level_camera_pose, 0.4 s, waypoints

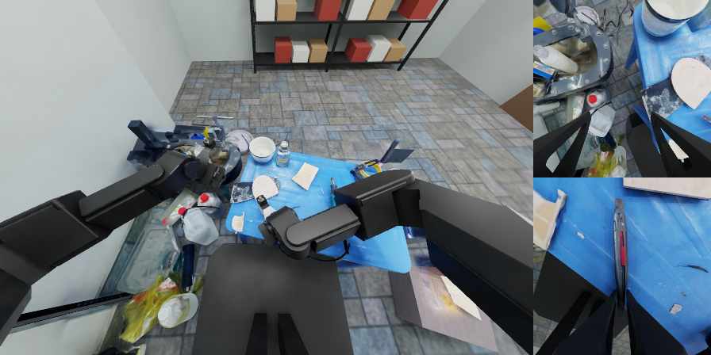R 29 536 101, -4 100 8, 85 0 53, 14. L -195 470 286, 17 91 39, 92 0 -40, 86. Base. Camera 568, 0 87 50, 100 0 0
R507634275496600508585500553014 L451617321517591539592500460086 B500500500

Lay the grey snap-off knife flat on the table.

R508637275496600507585500553008 L451617322517591539592500460088
